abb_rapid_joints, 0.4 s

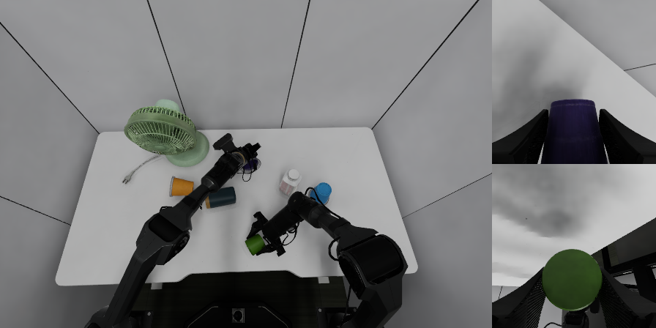R joints 21 114 -58 49 59 49, 229 -64 63, -33 56 -76, -87 -50 1, 51. L joints -36 147 -130 16 38 -75, 555 -32 73, 60 -23 -76, 34 -79 51, 57. Camera 79 -19 885, 47 -2 -88, -1 -100 2
T_ROB_R: MoveAbsJ [21.1,113.8,-58.0,48.7,59.0,48.7], vmax, fine, tool0;
T_ROB_R: g_MoveTo 51.0;
T_ROB_L: MoveAbsJ [-35.6,147.2,-129.9,16.3,38.2,-74.7], vmax, fine, tool0;
T_ROB_L: g_MoveTo 57.3;

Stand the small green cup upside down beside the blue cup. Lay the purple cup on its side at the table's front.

T_ROB_R: MoveAbsJ [18.8,103.9,-51.7,43.7,50.1,41.3], vmax, fine, tool0;
T_ROB_R: g_MoveTo 48.6;
T_ROB_L: MoveAbsJ [-37.4,137.7,-115.4,10.3,34.7,-57.0], vmax, fine, tool0;
T_ROB_L: g_MoveTo 55.3;
